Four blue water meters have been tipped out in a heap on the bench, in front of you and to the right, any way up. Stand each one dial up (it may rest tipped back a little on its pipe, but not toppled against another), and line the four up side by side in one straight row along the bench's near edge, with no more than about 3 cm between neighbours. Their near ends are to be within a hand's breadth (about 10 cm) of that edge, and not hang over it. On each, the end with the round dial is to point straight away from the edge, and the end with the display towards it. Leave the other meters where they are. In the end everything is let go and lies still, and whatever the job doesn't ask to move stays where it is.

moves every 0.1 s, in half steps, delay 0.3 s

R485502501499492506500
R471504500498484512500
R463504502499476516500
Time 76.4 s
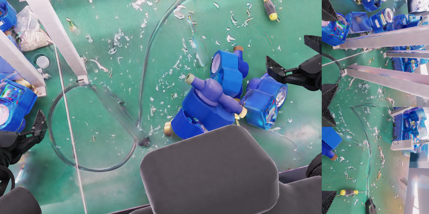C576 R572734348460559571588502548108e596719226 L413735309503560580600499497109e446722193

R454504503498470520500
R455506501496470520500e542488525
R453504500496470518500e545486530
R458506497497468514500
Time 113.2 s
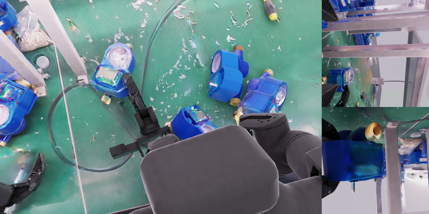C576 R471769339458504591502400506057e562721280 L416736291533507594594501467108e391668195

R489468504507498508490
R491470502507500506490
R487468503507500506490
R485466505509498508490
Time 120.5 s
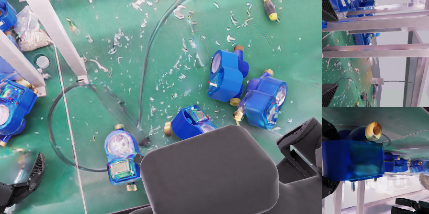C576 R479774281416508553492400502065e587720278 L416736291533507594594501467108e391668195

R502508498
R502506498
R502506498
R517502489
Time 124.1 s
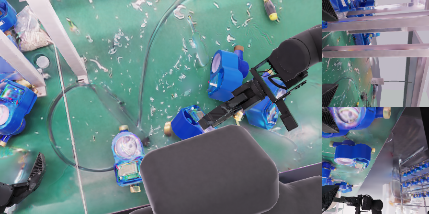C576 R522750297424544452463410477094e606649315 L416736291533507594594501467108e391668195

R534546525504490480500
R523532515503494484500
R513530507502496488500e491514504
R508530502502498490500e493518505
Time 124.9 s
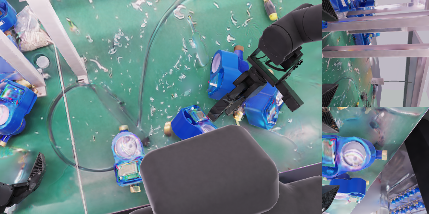C576 R532766304443563448445423467094e595651320 L416736291533507594594501467108e391668195

R500514500
R500512500501498496500
R502512500
R500510500500500498500
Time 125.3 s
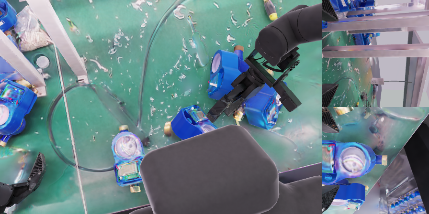C576 R532769305445565448443425466094e593652321 L416736291533507594594501467108e391668195

R500508500
hold
hold
hold
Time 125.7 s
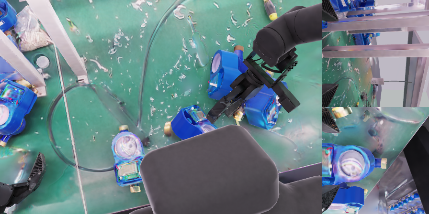C576 R533772305447566448442426466094e591653321 L416736291533507594594501467108e391668195

hold
R481516486497500493500
R461534469494500489500
R468526469493498492500
R479524473
R481530476
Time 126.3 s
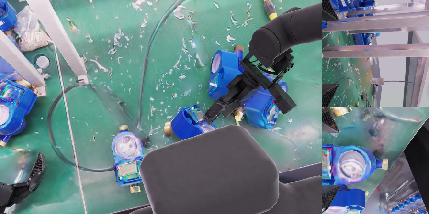C576 R529775302449568447439428467094e588656322 L416736291533507594594501467108e391668195

R481528474
R484522478
R492512490500500500488
R496504497500500500488
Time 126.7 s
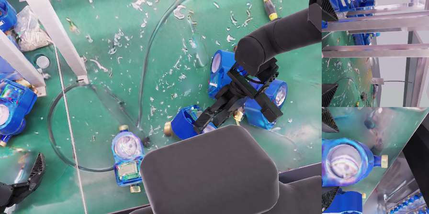C576 R524781297450568446438429468094e584660323 L416736291533507594594501467108e391668195

R500500500500500500491
hold
hold
hold
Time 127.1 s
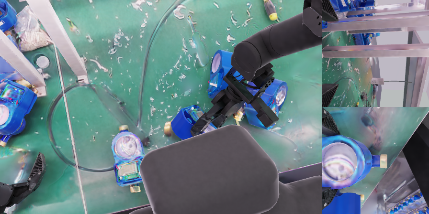C576 R523782296450568446438429468084e583662323 L416736291533507594594501467108e391668195

hold
R500500500500500500460
R500500500500500500460
R500498500500500500460
R500498500500500500460
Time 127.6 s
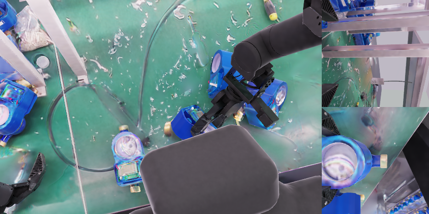C576 R523782296450568446438429467077e583662323 L416736291533507594594501467108e391668195

R500498500500500500460
R500490500
R500480500
R498466502
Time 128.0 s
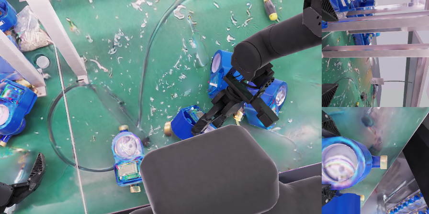C576 R523782296450568446438429467077e583661323 L416736291533507594594501467108e391668195

R495456503
R495444503
R495436503
R495426505e539456490
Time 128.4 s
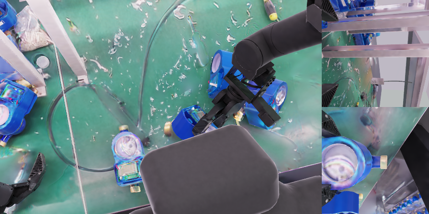C576 R524778296452569446438430466077e585657323 L416736291533507594594501467108e391668195

R493418505e544452487
R489444506
R489474506
R495492503
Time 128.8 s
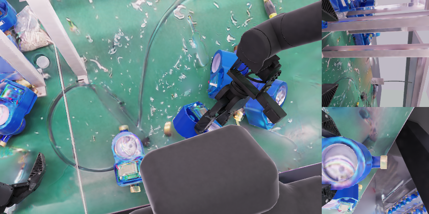C576 R525765295452569446437430467077e589650322 L416736291533507594594501467108e391668195

R496492501
R494492501
R494492501
R496492501
R496494501
R496496499
hold
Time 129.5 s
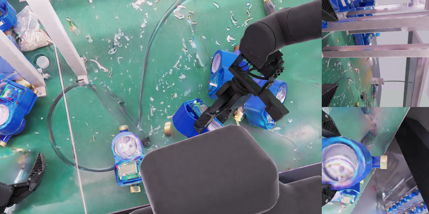C576 R524763296451569446437429467077e592648321 L416736291533507594594501467108e391668195

hold
hold
hold
R500488500
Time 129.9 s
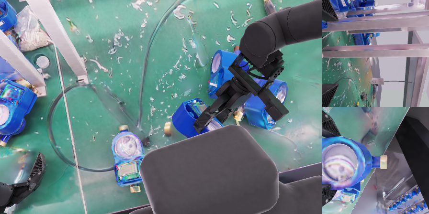C576 R523762296451568446438429467077e592647321 L416736291533507594594501467108e391668195

R500478500
R500482502496510497490
R499490504495516495490
R500496500493520492490
R498498498491524492490
R498502498491530492490
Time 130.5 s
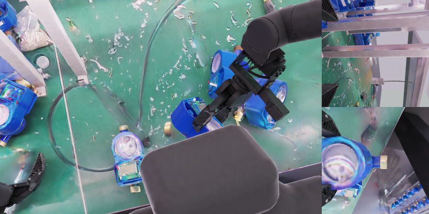C576 R522758296448567447436428472077e594645320 L416736291533507594594501467108e391668195

R498504500490532490490
R498504498488532489490
R496506497488534489490e543512480
R499506496488534489490e548514477
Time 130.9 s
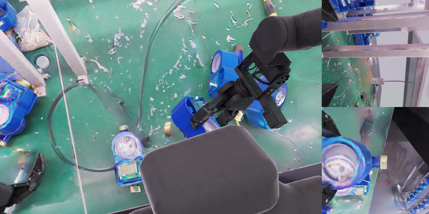C576 R521758296442567453428431490077e599645318 L416736291533507594594501467108e391668195

R496506491488534491490
R496506489488534491490
R498506489486532491490
R496504491486532491490
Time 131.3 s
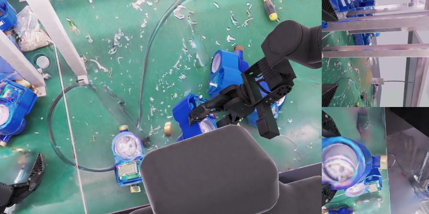C576 R519758297435567465425437518077e608647313 L416736291533507594594501467108e391668195

R496506491488532489490e541516470
R497504487488532489490e541518468
R493502486486534491490
R493502486486532491490
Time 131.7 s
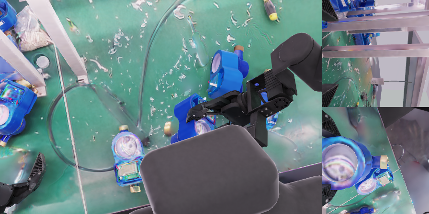C576 R518759297432569475428444540077e613649310 L416736291533507594594501467108e391668195

R493502484488530491490
R491502484488530491490
R489500485487530493490
R489500485487530493490e510524490
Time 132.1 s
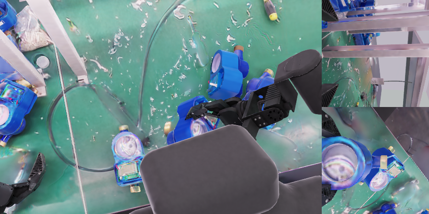C576 R516761297433573488439455566077e620652305 L416736291533507594594501467108e391668195

R489500485488532491490e505526495
R487498485487530493490
R485498485487528493490
R485500485489526494490
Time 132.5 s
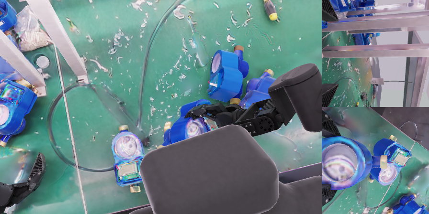C576 R515762297436577499457465583077e621655304 L416736291533507594594501467108e391668195

R483498484491522494490
R483498484489520494490
R482498486491520496490
R480498490491522496490
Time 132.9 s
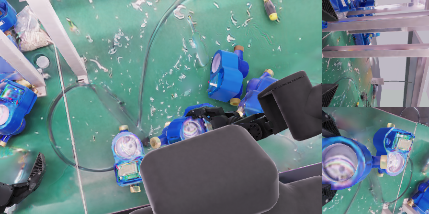C576 R515762296441581507475474593077e619659305 L416736291533507594594501467108e391668195

R482500488491522494490
R482500490491520494490
R483502492491522496490e473530513
R483502494491524494490e473534511
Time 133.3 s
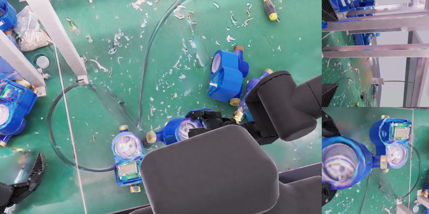C576 R513763295449585512495483598077e613663310 L416736291533507594594501467108e391668195

R483502492489526494490
R478502489489526496490
R479504492489530494490
R479504492487530493490
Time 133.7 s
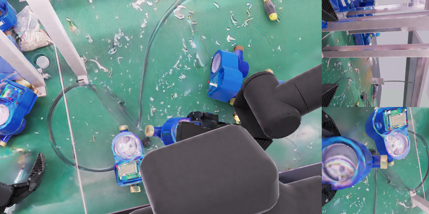C576 R513763295456589516512489599077e608667312 L416736291533507594594501467108e391668195

R479504492487530493490
R479502494487530493490
R479504492487530493490
R479504492489530494490e474534499
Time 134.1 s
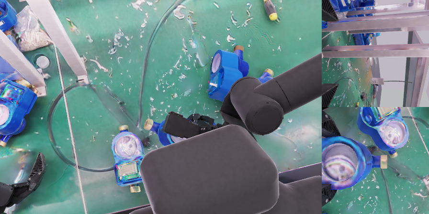C576 R511764294468593517539496592077e600673315 L416736291533507594594501467108e391668195

R479504492489530496490e476534497
R478504487487532495490
R480504490487530493490
R478504489487530495490
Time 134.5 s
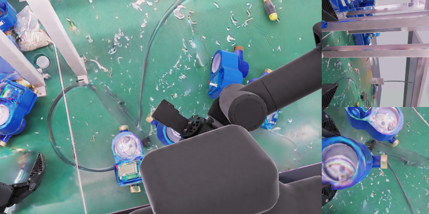C576 R510765294478596517558499581077e595677315 L416736291533507594594501467108e391668195

R477504491487532495490
R480504490487530493490
R478504489487530493490e466506507
R475508491487532495490e465502509
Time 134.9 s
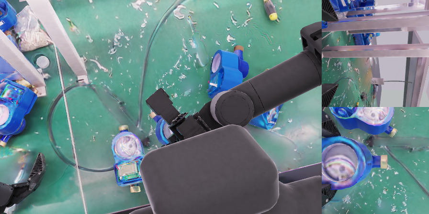C576 R508765293489599512577501563077e591681315 L416736291533507594594501467108e391668195

R478508496489530496490
R482514496489530494490
R479520492489530494490
R480526490492518498490e468498508
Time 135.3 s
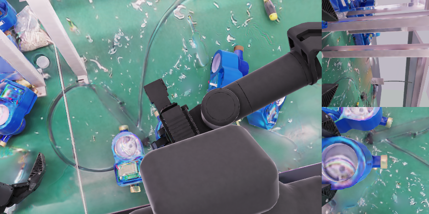C576 R506766292498600503591500541077e585684316 L416736291533507594594501467108e391668195

R484528490496506501490e473484513
R490524500
R487520501
R486512497501498504490
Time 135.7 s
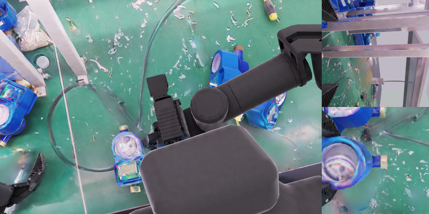C576 R505771291503600496597498524077e581685316 L416736291533507594594501467108e391668195

R487512493e483484511
R489514494e479480512
R490512500
R488512500
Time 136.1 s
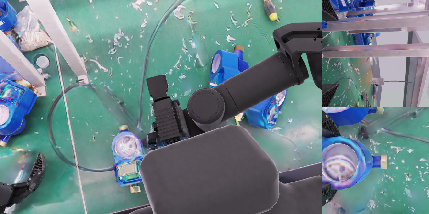C576 R505774291504600496597497522077e579684317 L416736291533507594594501467108e391668195

R487514495
R487510495
R489504494e487488505
R487502493e486488507
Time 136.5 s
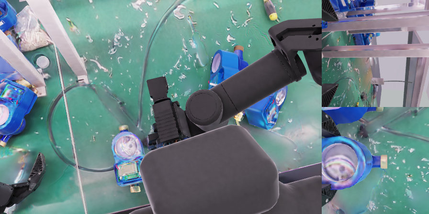C576 R505777292504600497597497522077e577682318 L416736291533507594594501467108e391668195

R488500498
R486500497
R487500495
R491500496
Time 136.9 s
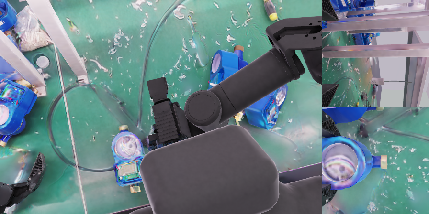C576 R505777291504600496597497522077e576681319 L416736291533507594594501467108e391668195

R496500497
hold
hold
R498508498498502500490
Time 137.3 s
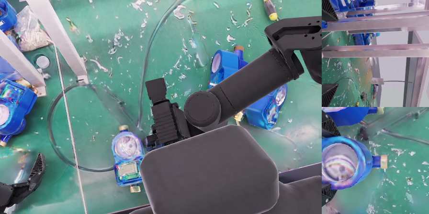C576 R504777291503600497597498523077e576681319 L416736291533507594594501467108e391668195

R499514496498504500490
R503516496
R503516496
R502510500
R500506500
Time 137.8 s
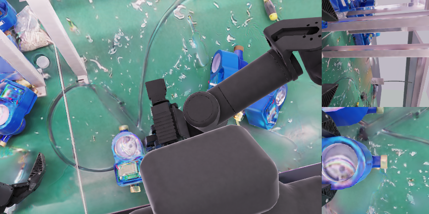C576 R504779291503600496597498522077e575682319 L416736291533507594594501467108e391668195

R500506500498502502521
R500506500498502502521
R502506500500502500518e498496502
R508506502500502498508e498494502
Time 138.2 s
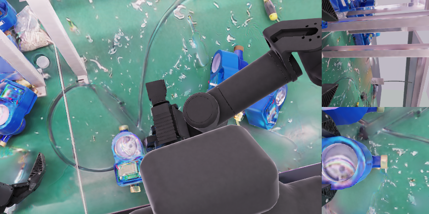C576 R504780290503600496597498522078e575682318 L416736291533507594594501467108e391668195

R504504499
hold
hold
hold
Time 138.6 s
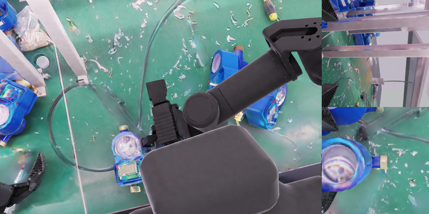C576 R503780291502600496598499522097e575682319 L416736291533507594594501467108e391668195

R500474502
R499448504
R503422513499504506500
R510410522498508512500
R521434535498518520500
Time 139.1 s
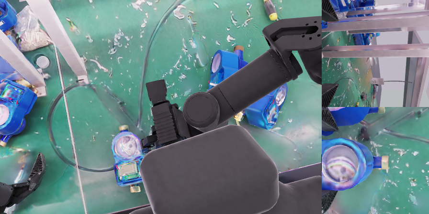C576 R504777290502600495598499522097e576680319 L416736291533507594594501467108e391668195

R530462543497524524500
R546482546499526522500
R549488551503528523500
R555494550507528518500
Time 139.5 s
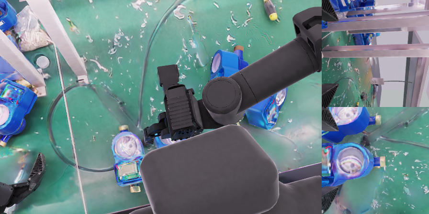C576 R507763295489599493599512512097e592673317 L416736291533507594594501467108e391668195

R560496547507526514500
R546496534504518509500
R550498535507518504493
R553496542513518505493e558498447
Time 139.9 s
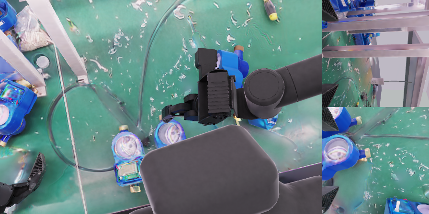C576 R515760306473596501596527495097e611670309 L416736291533507594594501467108e391668195

R557496540513518505495e559496443
R559496539514516503500
R561494541516516499500
R561494539517514497500
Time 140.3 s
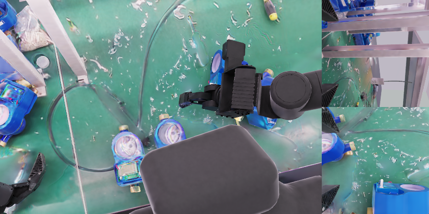C576 R524759313470595511594531487092e621668301 L416736291533507594594501467108e391668195

R562494537517510495500
R562494535518508493500
R553494529516506493500
R539496520511506494500
